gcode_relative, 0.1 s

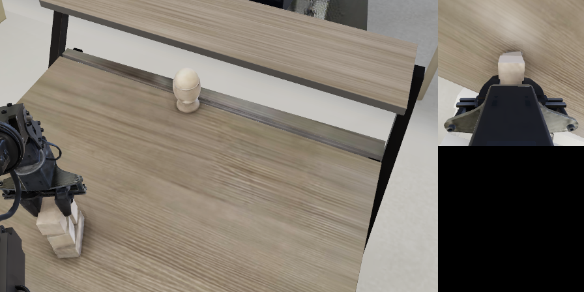R 202 161 82, 1 1 -100, 49 -87 0, 29. Camera 4 -165 590, 58 26 -77, 42 -91 0

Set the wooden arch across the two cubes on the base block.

G91 G1 X-0.2 Y0.5 Z0.5 A0.0 B0.0 C0.0 S0.0
